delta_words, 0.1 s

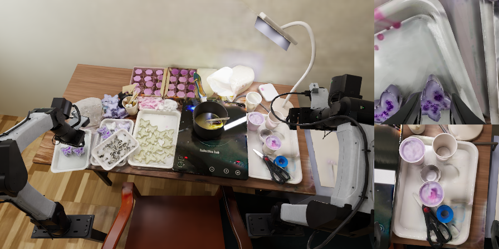R 402 615 402, 0 88 47, 100 0 0, 98. L -440 863 434, 4 99 10, 96 -2 -27, 27. Camera 916, 2 85 53, 100 -3 0

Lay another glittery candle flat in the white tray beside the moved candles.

R right 0 L right 9 up 39 away 18 tipaway 3 cw 11 tipleft 6 open 1
